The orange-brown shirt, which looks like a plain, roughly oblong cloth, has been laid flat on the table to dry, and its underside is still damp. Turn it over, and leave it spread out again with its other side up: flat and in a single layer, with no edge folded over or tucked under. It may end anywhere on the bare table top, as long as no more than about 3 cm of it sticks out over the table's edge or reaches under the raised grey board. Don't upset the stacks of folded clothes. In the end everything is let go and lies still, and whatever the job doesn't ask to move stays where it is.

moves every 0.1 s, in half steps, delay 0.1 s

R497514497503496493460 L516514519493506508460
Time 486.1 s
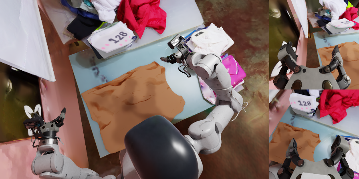C577 R545703356441557558571502571121e631719286 L399700275481527594598497521121e437748178

R492530493506490485460 L533528536486512514460
R489546489506486479460e529464485 L545542550482516519460e464470471
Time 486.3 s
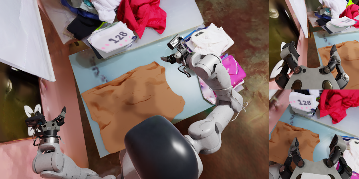C577 R545706355442558557568497573090e632718286 L402703278483531594598503517090e435747177

R489552489507486477460e536452484 L548548555479518522460e455462468
R493566491510484469460 L552568559471520525460
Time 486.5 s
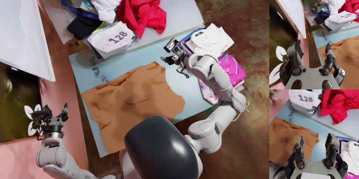C577 R543710354443560556564490576064e635715285 L407708283486536592599511511063e432744176

R490572492510480468467 L557570565471524530467
R485580494510478468482 L560574568471526532483e453458521
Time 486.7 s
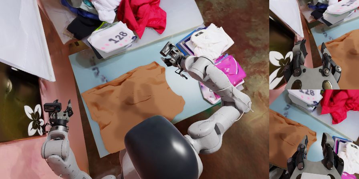C577 R542717354447565555557479580037e636712284 L412715290489544589597522501037e427740176

R484582496511478466493e502478507 L558580567468526533494e453456533
R484586498511478466500e491496514 L554586561466528534500
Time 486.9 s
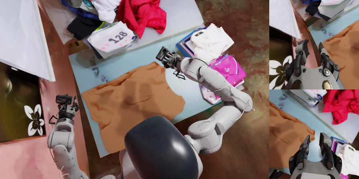C577 R540726353450569553547470583031e636710285 L418723296491552585594533490031e423737180

R486584503511478466500 L551588558466528532500
R481588505510478468500 L544588553468526533500
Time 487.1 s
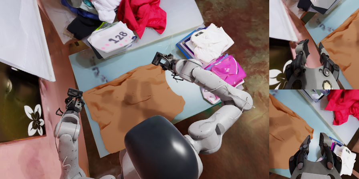C577 R540734354456572553536460584031e634712286 L422732302492561578588542476031e421734185

R476590506510478468500 L545590551468526533500e490478565
R476594506510476468500 L540594547469528531500e495478564
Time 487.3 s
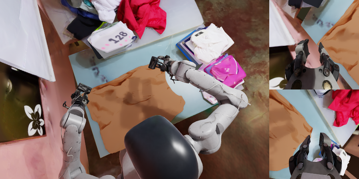C577 R538743355461575554524452584031e631716288 L427742307491569572580548463031e420733192

R476596506510476469500 L533596543468528533500
R477598508508478469500 L526596538468526533500
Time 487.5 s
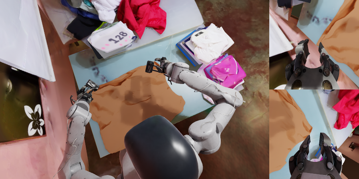C577 R536752357465577554510446583031e628720290 L429752311490576564569552450031e421731198

R475598510508478469500 L526594533469526531500
R474590512509480471500 L517590528472522528500
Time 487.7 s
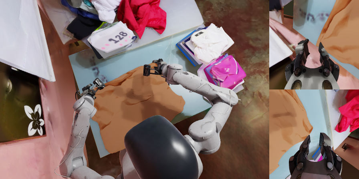C577 R535762358470578555497442582031e624724291 L432761314486581557558553438031e423731205

R476584512507482475500 L510584525476518523500e509482549
R479574520505486481500e465518514 L499574525482514519500e504478540
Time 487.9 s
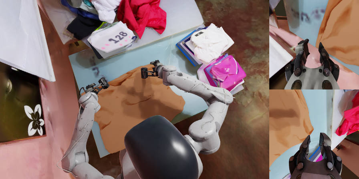C577 R533770360474579556486440579031e620727292 L433770317483585551549552430031e424730210

R484566526505488482500 L486564525487512517500
R489552528504490484500 L488554521489510511500
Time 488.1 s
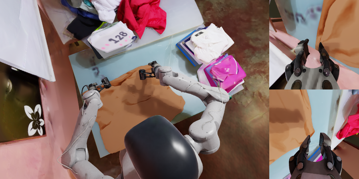C577 R531776363477579556479440577031e617729293 L432777320480586548543551426031e425728213

R489546524502492488500 L488548519490508509500
R492526514502496494500 L493526512495504507500
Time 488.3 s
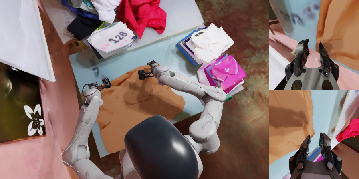C577 R531781365479580557474440575031e614730294 L430782321479587545539550423031e426728216

R497512503 L499508504e496488509
Le494488504
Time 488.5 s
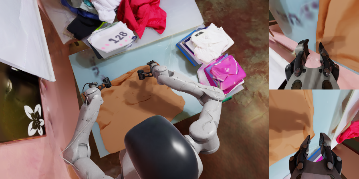C577 R530782366479580557473440575031e613730294 L431783322478587545538550422031e426727217

L496498500
hold
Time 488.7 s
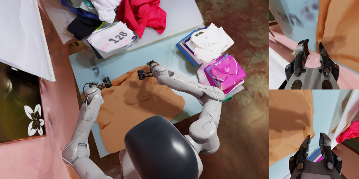C577 R530782366479580557473440575031e613730294 L431783322478587545538550422031e426726217

hold
Re505474515
Re508448529
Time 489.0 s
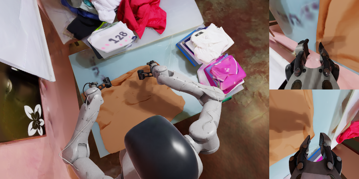C577 R529783365478580556474440576031e614728295 L430783322478587545538550422031e426726217

R505496504e509434533
R505494504e504428534
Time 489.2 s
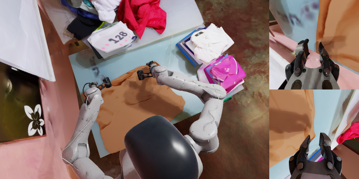C577 R529783365479580556473440575031e614723298 L430783322478587545538550422031e426726217

R506492507e502422535
R508488512e500414534
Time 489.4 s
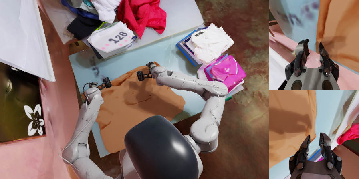C577 R529784364479580555471441575031e614718301 L430783322478587545538550422031e426726217

R512488513e493408534
R514496509e489398534
